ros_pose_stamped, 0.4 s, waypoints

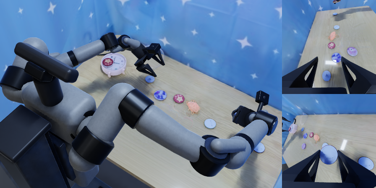R 479 -403 135, 46 55 -70, 34 -83 -43, 49. L 515 -15 132, 10 -79 -61, -99 -4 -11, 68. Camera -330 -496 1177, 52 35 -78, 56 -83 0
right_pose: {position: {x: 0.4794, y: -0.4033, z: 0.1352}, orientation: {x: -0.915, y: -0.103, z: -0.283, w: 0.269}}
right_gripper: {position: 0.0493}
left_pose: {position: {x: 0.5148, y: -0.0151, z: 0.1322}, orientation: {x: 0.631, y: -0.638, z: 0.351, w: 0.269}}
left_gripper: {position: 0.0680}

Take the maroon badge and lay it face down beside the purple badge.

right_pose: {position: {x: 0.4821, y: -0.4438, z: 0.0671}, orientation: {x: -0.944, y: -0.147, z: -0.283, w: 0.084}}
right_gripper: {position: 0.0065}
left_pose: {position: {x: 0.5354, y: 0.0423, z: 0.0638}, orientation: {x: 0.699, y: -0.668, z: 0.189, w: 0.173}}
left_gripper: {position: 0.0687}
